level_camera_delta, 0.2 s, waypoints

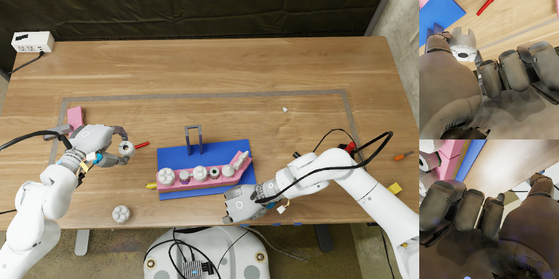R 88 981 214, 3 98 22, 100 -3 1, 51, tips -69 -134 229, -65 -196 230, -31 -146 129, -10 -149 126, 9 -156 117. L -232 843 358, 25 96 10, -19 -5 98, 38, tips -53 141 219, -53 192 221, -20 149 122, 1 151 118, 20 157 110. Camera 1036, 0 91 42, 100 0 0

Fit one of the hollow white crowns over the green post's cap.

R496501503501498500503t500500500i500500500r500500500 L567493492502517501462t500500500i500499500
